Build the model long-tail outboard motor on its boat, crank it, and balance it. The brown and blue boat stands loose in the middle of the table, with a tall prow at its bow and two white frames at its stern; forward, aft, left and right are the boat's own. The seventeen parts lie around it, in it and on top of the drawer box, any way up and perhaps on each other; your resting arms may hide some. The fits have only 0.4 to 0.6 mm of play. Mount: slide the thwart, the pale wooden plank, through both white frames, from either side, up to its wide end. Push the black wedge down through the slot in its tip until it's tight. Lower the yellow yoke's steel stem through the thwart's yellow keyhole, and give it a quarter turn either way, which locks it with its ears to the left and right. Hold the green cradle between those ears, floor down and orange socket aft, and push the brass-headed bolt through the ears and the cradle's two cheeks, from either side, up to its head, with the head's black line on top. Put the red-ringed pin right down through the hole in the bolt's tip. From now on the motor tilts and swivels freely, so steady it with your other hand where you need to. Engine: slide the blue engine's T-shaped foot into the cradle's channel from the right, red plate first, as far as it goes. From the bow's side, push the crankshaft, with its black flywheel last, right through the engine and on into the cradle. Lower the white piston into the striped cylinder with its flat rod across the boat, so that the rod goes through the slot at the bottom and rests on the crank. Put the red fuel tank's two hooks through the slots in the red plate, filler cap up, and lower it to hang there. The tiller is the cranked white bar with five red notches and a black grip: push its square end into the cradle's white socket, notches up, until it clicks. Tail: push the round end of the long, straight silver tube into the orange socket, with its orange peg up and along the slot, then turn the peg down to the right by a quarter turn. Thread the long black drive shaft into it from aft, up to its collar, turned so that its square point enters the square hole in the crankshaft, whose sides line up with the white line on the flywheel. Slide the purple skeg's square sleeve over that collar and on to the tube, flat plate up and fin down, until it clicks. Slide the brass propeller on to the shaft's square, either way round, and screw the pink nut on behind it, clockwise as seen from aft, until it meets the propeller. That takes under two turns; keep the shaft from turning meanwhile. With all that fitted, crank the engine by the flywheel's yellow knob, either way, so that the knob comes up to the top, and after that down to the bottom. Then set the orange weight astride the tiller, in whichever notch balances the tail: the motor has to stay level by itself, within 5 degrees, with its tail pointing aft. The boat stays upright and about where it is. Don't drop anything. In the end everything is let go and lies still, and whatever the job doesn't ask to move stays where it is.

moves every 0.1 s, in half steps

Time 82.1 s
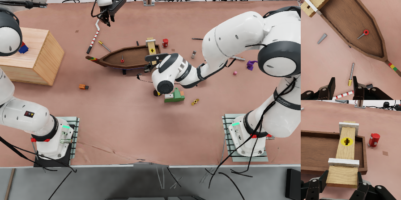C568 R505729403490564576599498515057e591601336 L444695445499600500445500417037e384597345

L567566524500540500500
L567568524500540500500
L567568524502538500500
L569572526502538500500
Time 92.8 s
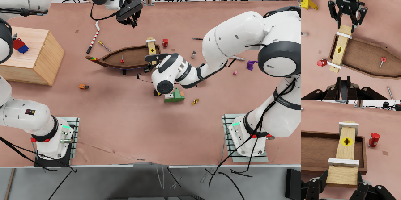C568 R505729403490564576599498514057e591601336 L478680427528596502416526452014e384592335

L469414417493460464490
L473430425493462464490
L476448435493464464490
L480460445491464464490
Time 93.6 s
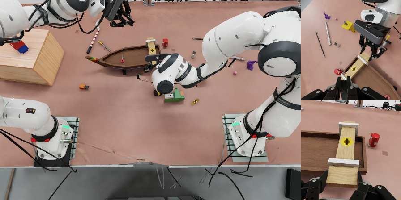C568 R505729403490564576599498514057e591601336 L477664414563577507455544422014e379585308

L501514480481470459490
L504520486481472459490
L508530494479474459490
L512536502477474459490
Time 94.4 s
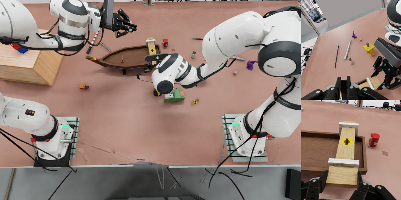C568 R505729403490564576599498514057e591601336 L481674416587547513496534406014e379586315

L544574556470486455490
L550568568472488455490
L544550564479490463490
L546546570479492465490
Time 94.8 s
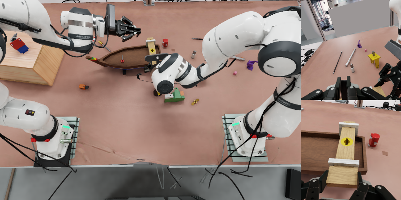C568 R505729403490564576599498514057e591601336 L486685423594532513507519402014e381590332

L546544572479492463490
L544538570481492465490
L543544576481492465490
L545546582481492463490
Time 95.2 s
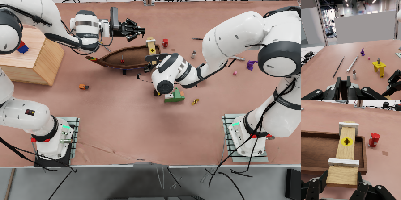C568 R505729403490564576599498514057e591601336 L491693430597520512511507401014e383598347

L547546586481492463490
L536532569487494472490
L530534561489494476490
L526530553491494478490
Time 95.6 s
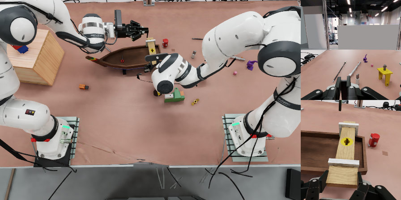C568 R505729403490564576599498514057e591601336 L496700438599510512512498401014e384608360

L524526547491494478490
L521522543493494480490e519552543
L517514535495494484490e519538529
L513512524496494488490
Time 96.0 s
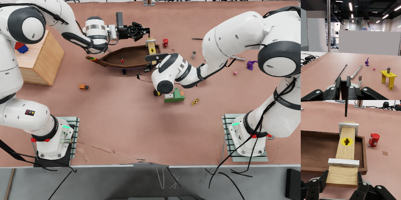C568 R505729403490564576599498514057e591601336 L497706443599504513513494401014e386615366

L513510514498496492490
L512506510500496492490
L508506510500496492490
L506508510500496492490
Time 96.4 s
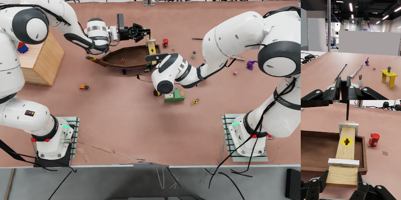C568 R505729403490564576599498514057e591601336 L498708443599504513513493401014e387617368

L506510510500496494490
L508510510502496494490e518514505
L508504510502496494490e518510503
L510498508502496494490
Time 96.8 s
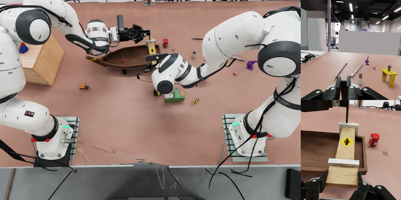C568 R505729403490564576599498514057e591601336 L498710443599504513513493401014e388618368

L510496508502496494490
L508496508500496494490
L506496508500494494490
L506496508500494494490
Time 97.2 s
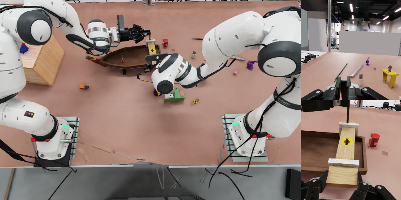C568 R505729403490564576599498514057e591601336 L498710444599503514514493401014e389618368

L506496506500496494490
L504498504
L502498504
L500498504
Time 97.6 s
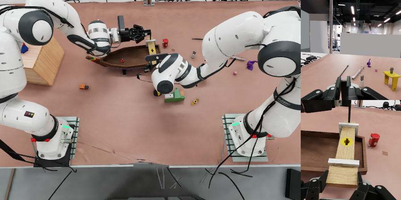C568 R505729403490564576599498514057e591601336 L499710444599501515515492401014e389619369

hold
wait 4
L502504500498502506490
L502508500496504512490
L506510500495506518490
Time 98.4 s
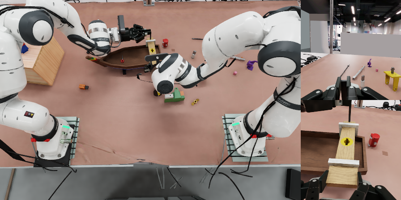C568 R505729403490564576599498514057e591601336 L499710445599502515515493401014e389619368

L508510498493506524490
L508506496493506528490
L508502494493506530490
L504498492493506528490
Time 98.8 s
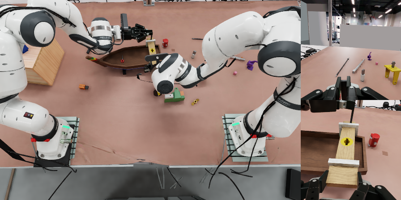C568 R505729403490564576599498514057e591601336 L501713446598512514515492401014e392618367

L500496492493504524490
L494498492495504518490
L490500492496504514490
L488502494496502510490
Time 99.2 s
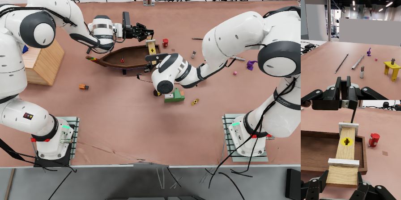C568 R505729403490564576599498514057e591601336 L502712445598517513514492401014e393617366

L488504494496502508490
L490504494496502508490
L490504492496502508490
L492506492496502508490
L492508492496502508490
L494508492496502508490
L496508492496502508490
L496508492496502508490
L498508494496502508490
L494508494498502502490
L492508494498502498490
L488508494498502492490
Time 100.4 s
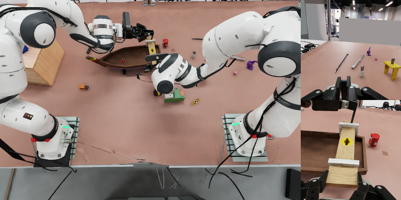C568 R505729403490564576599498514057e591601336 L503713445598517512514492401014e393617366

L486508494500500486490
L482508495501500482490
L478508495503498482490
L478510495501498484490
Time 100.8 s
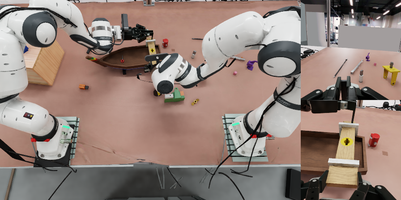C568 R505729403490564576599498514057e591601336 L502713445599508512513492401014e392620368

L478510495500498486490
L478510493500498488490e496508508
L480510493500496490490e498506506
L482510493500498494490
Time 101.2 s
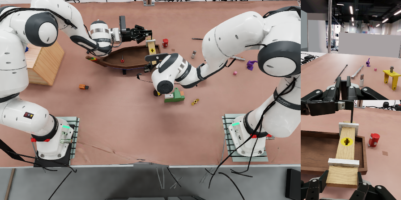C568 R505729403490564576599498514057e591601336 L500713445599501513513491401014e391622370

L486512492
L488512490
L490512490
L490512490
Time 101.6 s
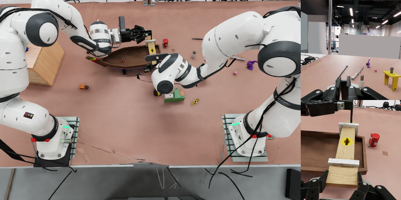C568 R505729403490564576599498514057e591601336 L500713445599499513513492401014e391622370

L490510490
L490510492
L490510492
L492510492
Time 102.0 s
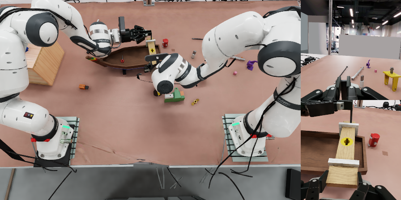C568 R505729403490564576599498514057e591601336 L500713445599498513513491401014e391622370

L492510492
L492510492
L492510492
L492510492
L492510492
L492510492
L492510492
L492510492
L496504496
L500498500496502504490
L498496498
L498492498
L496492496
L494492494
L494494494
L494494494
L494496494
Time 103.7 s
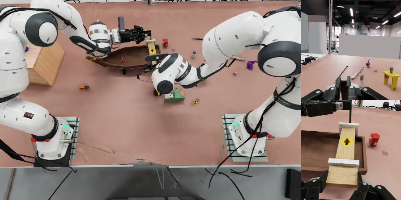C568 R505729403490564576599498514057e591601336 L499713445599499513513491401014e391622370

L496496496e510490490
L496498496e512492488
L498498496
hold
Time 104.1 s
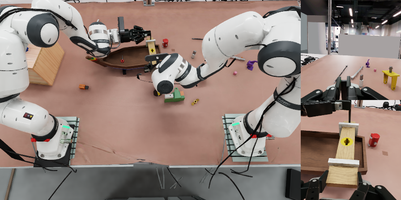C568 R505729403490564576599498514057e591601336 L499713445599499512512492401014e392622369

hold
hold
hold
hold
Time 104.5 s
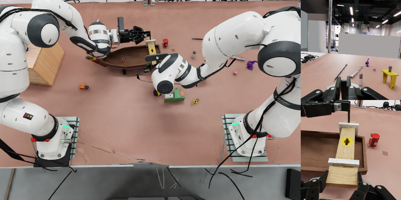C568 R505729403490564576599498514057e591601336 L498714444599500513513490401014e393621369

L504492500
L504490500
L504490500
L504490500
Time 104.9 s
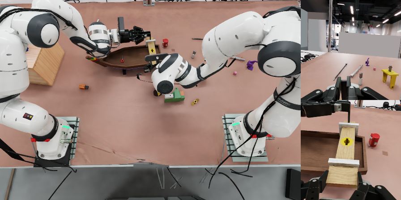C568 R505729403490564576599498514057e591601336 L498714444599501513513490401014e393621369

L502490500
L502490500
L502490500
L502492500
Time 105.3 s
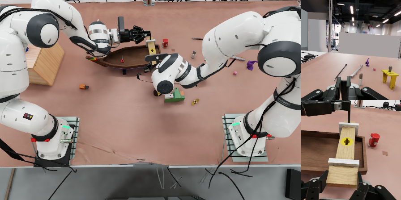C568 R505729403490564576599498514057e591601336 L498713444599501513513490401014e393621368

L502496500
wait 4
L500502498500504500490
hold
L500504500
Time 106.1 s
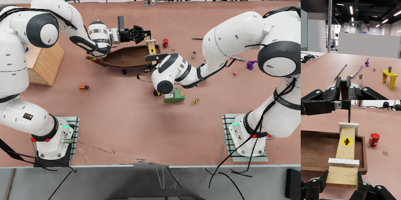C568 R505729403490564576599498514057e591601336 L498712444599501512512490401014e393620368

L500506500
L502506500
L502508500
L502508500
L502510500
L502512500e514508500
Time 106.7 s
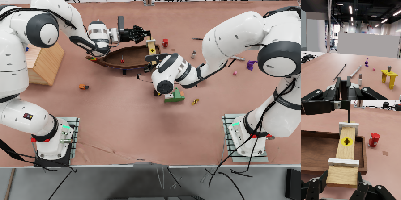C568 R505729403490564576599498514057e591601336 L498712444599501512512490401014e393620368

L502512500e514508500
L504512500
L506512500
L506510500
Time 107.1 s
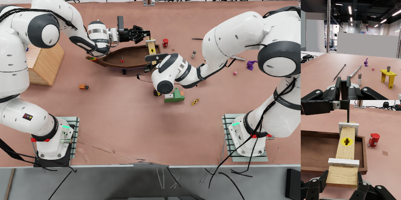C568 R505729403490564576599498514057e591601336 L498712444599501511511490401014e393620368

L506510500
L506510500
L506510500
L506508500
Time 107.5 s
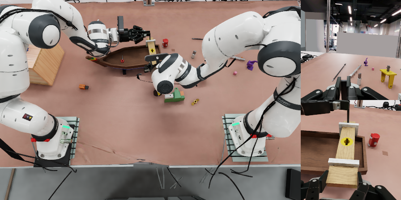C568 R505729403490564576599498514057e591601336 L498713444599501510511490401014e394620368

L506508500
L506508500
L506508500
L506508500
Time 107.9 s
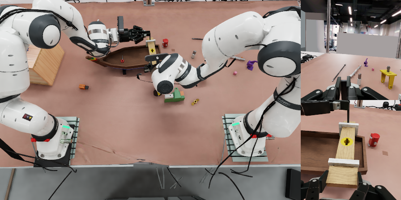C568 R505729403490564576599498514057e591601336 L498713444599500511511490401014e394621368

L506508500
L506508500
L506508500
L504508500
L502506500
hold
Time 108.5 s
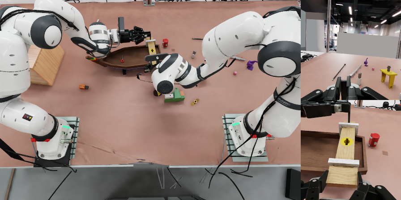C568 R505729403490564576599498514057e591601336 L498714444599500511511489401014e395622369

L500496500
L500494500
L500494500
L500494500
L500494500
L500494500
L500494500
L500494500
L500498500
L500502500500500498490
L500506498
L500510498
L500516498
L500520498500502496490
L500528498
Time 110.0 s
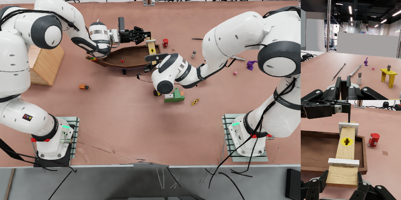C568 R505729403490564576599498514057e591601336 L499715444599501511511489401014e395622369

L500534498
L500536496
L500536496e516530513
L500534496e516528511
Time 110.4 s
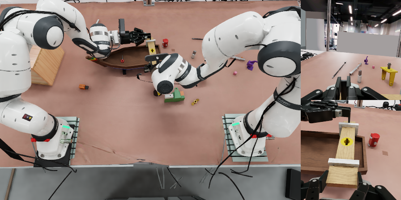C568 R505729403490564576599498514057e591601336 L499717444599501511511489401014e395624370

L500532496
L500530496
L500530496
L500530496
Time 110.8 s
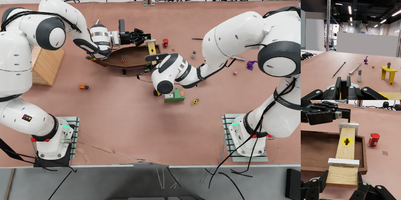C568 R505729403490564576599498514057e591601336 L499719444599500510510489401014e396625370

L500530496
L500530496
L500530496
L500530496
L500530496
L500530496
L500530496
L500530496
L500530496
L500530496
L500530496
L500530496
R500500502 L500522498498500496490
L500516500496500494490
R498500504 L500510500496500494490
R498500504 L500506500496500494490
R498500506 L500506500496500494490
R498500506 L500506500496500494490
R498500506 L500510500496500494490
R498500508 L500512500496500494490
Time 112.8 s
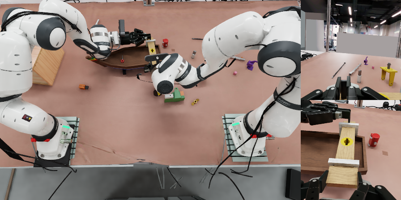C568 R505729403490564576599498514057e591601336 L499719444599500510510489401014e396625370

R498500508 L500516500498500494490
R498500508 L500518498e516518505
R498500508 L500520498e518520505
R498500506 L500524498
